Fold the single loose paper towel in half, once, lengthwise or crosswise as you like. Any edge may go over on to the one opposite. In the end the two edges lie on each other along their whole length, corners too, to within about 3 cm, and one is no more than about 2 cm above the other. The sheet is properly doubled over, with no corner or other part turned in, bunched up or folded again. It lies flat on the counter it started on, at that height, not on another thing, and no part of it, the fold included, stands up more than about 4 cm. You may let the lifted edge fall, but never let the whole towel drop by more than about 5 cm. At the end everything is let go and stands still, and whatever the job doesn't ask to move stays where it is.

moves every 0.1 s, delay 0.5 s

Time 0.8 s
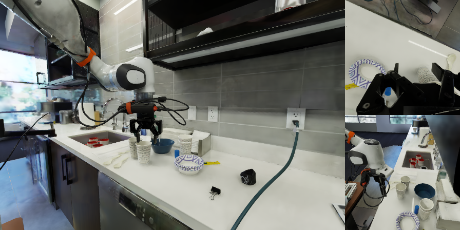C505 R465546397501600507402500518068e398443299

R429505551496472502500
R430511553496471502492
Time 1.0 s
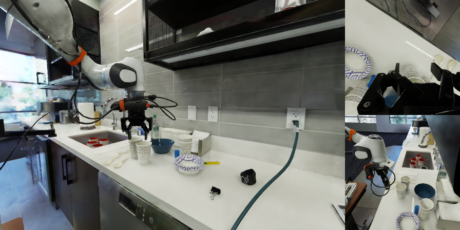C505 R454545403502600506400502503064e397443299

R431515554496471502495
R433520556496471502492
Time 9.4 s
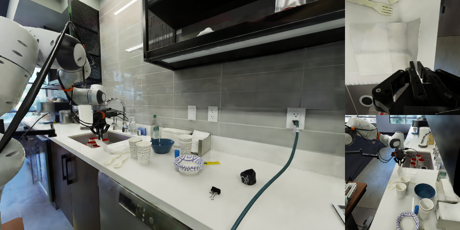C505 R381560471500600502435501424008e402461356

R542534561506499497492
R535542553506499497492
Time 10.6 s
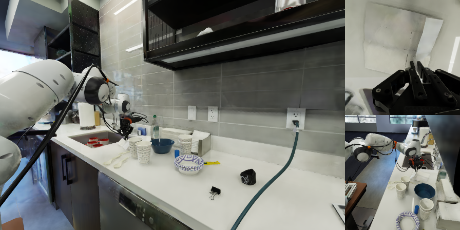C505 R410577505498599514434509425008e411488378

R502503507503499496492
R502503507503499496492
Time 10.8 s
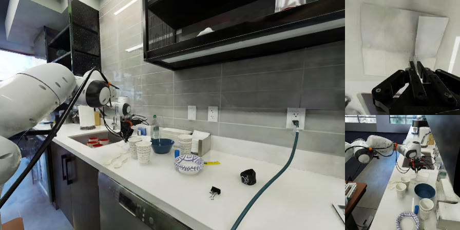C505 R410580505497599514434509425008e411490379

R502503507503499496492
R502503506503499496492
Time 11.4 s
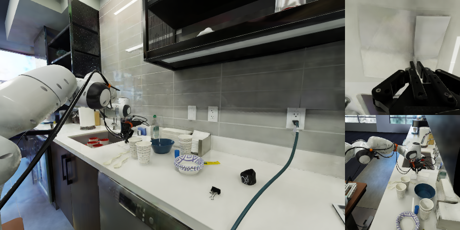C505 R411581507498599515435510425008e411492379

R501501498
R500500498
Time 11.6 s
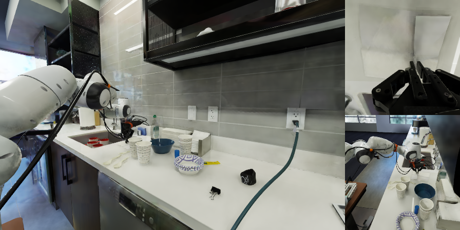C505 R411582508500599516436513424008e410492379

R500500498
R500500498
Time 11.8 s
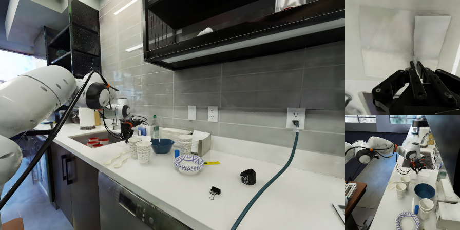C505 R411582508501599517436513424008e410492379

R500500498
R500500498
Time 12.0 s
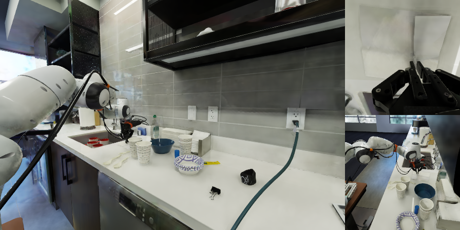C505 R411582508501599517436514424008e410492379

R500500498
R500499498499501500526
R500498498499501500526
R500490497499501500540
R499480498499500500531
R496460493497500500540
R492441489495500500540
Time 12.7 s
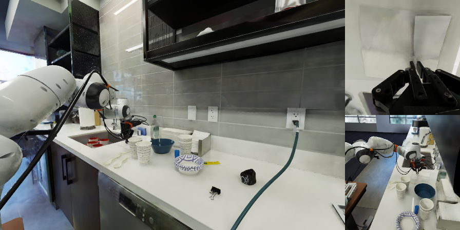C505 R411582508501599517436514424010e410492379

R486431481492500501539
R479428476490500501530
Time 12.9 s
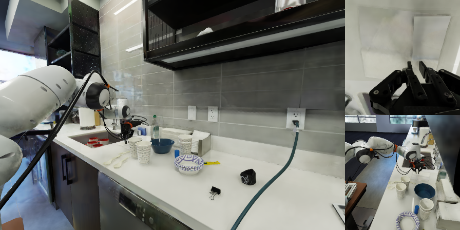C505 R411582508501599517436513424028e410492379

R476441475489500502521
R476454476489500503513
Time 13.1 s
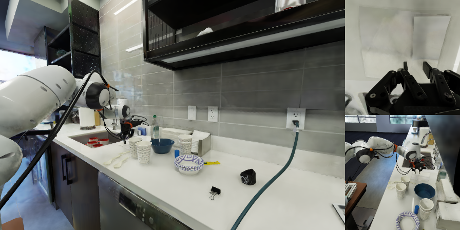C505 R411581508501599517436514424045e410491379

R482472484492500503500
R487485492495500504500
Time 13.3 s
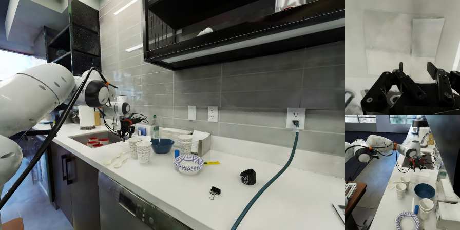C505 R411572506502599514436512424063e409488378

R491491496497500504500
R492494498498500504500
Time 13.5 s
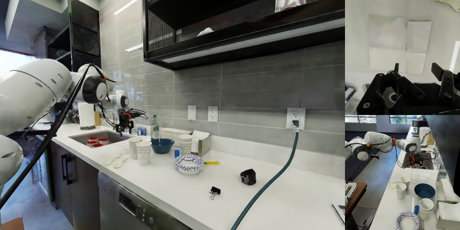C505 R408563502503600509436509424080e408485376

R492493499498500504500
R492493499498500504500
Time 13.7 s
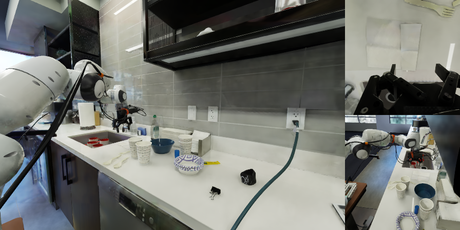C505 R406558499503600505436506423084e406484376

R493494500499500503500
R495496502
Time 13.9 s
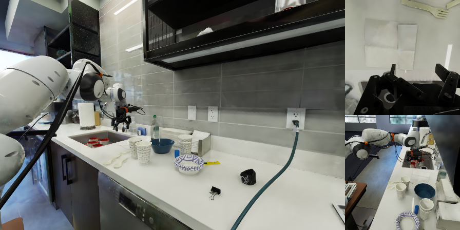C505 R406557499503600504436505423084e406484376

R497500502
R499501502
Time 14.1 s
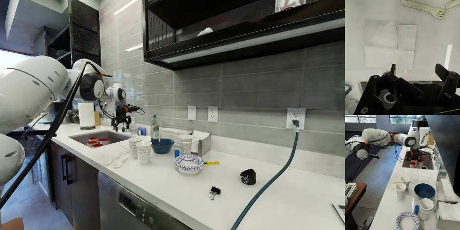C505 R405557498503600503436505423084e406484376

R500502501
hold
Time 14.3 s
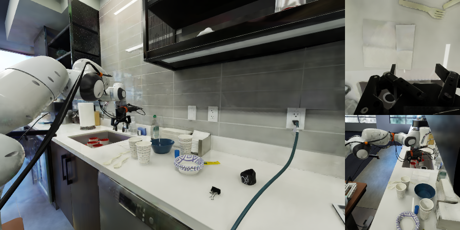C505 R405556498501600503436503423084e406484376

hold
hold
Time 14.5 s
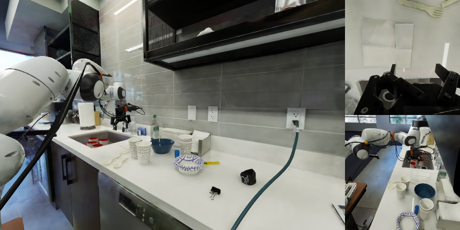C505 R404555498500600503436502424084e406485376

hold
hold
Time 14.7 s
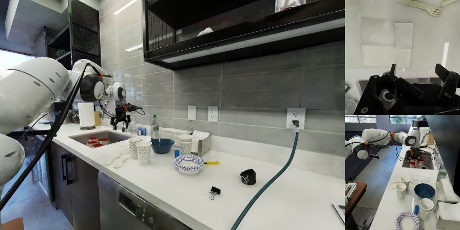C505 R404556499500600503436502424084e406485377

hold
hold
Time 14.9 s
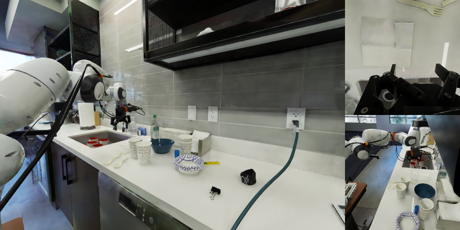C505 R404556499500600502436502424084e406486377

hold
hold
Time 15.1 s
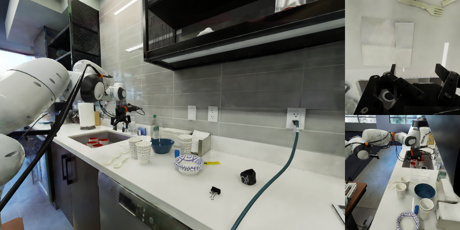C505 R404556499500600503436502423084e406486377

hold
hold
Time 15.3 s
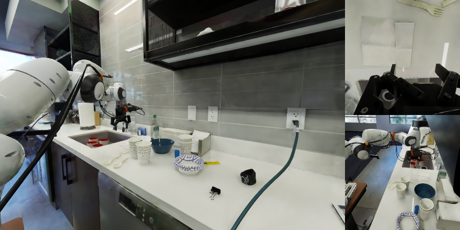C505 R404556499500600503436502423084e406486377

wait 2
R505507506501500499486
R509514512502500497486
R514529519504500495465
R519543527507500492475
R520551529507500492468
R517554526506500493477
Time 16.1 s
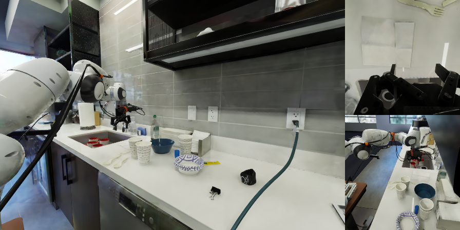C505 R404556499500600503436502423081e406486377

R513549520504500495486
R511543517503501496495
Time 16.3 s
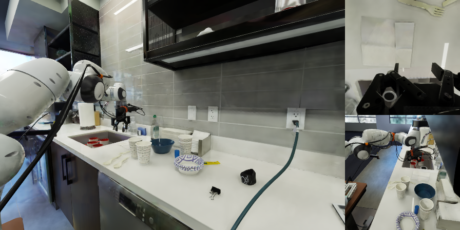C505 R404557499500600503436502423070e406487377

R509534514503501496500
R507528513503501496500
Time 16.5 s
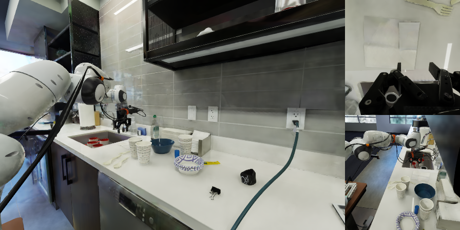C505 R407564503503600506436507423053e406489379

R506521511503501497500
R505516510503501497500
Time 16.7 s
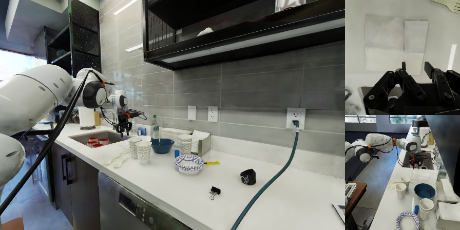C505 R409572505505600507437508423038e406493380

R505511510503501497500
R505507509502501497500
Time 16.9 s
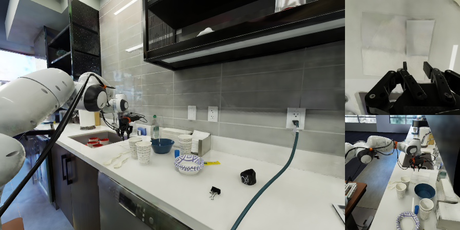C505 R410577505505600507437508423038e406495381

R505505508502501497500
R505504508502501497500
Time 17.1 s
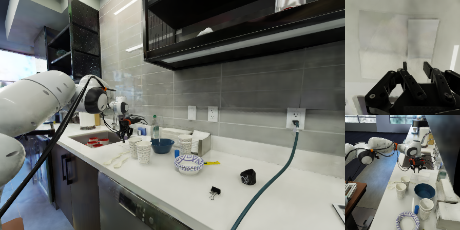C505 R410581506505600507437509423038e406497382

R505505507502501497500
R505505507502501497500
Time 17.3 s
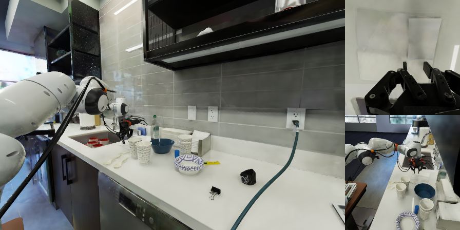C505 R410582506505600507437509423038e406498382

R504505507502501497500
R502504506
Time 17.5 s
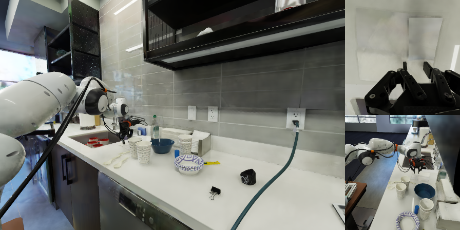C505 R410582506505600507437509423038e406498382

R501502504
hold
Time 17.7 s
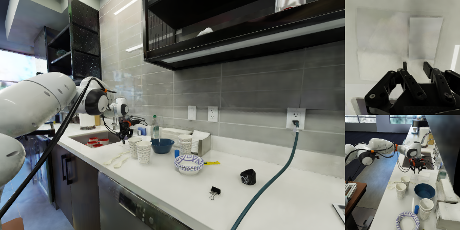C505 R410582506506600508437509423038e406498382

hold
hold
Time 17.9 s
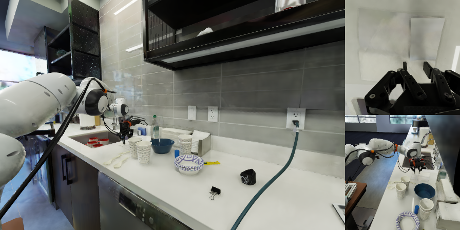C505 R411583507507599508437511423038e406499382

hold
hold
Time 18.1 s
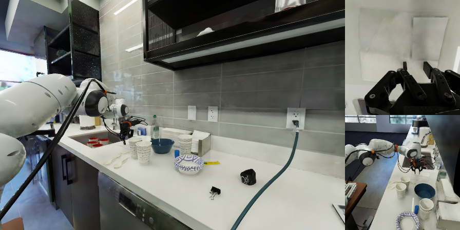C505 R411583508508599509437512423038e406500383

hold
R500500499500500500462
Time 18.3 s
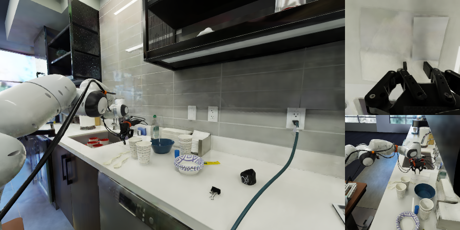C505 R411583508508599509437513424038e406500383

R500500499500500500462
R500500499500500500465
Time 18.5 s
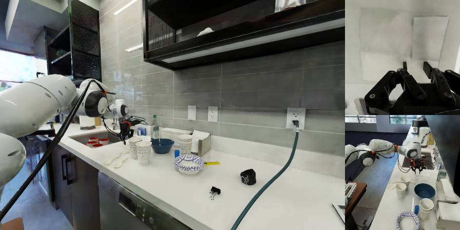C505 R411583508509599509436513424038e406500383

R500500498499500500474
R499495497499500501484
R499490496498500501492
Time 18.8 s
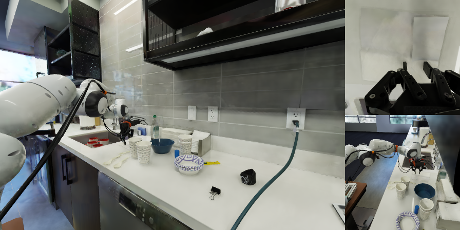C505 R411583508509599510436513424035e406500383

R495478492497500502492
R491468487496500503492
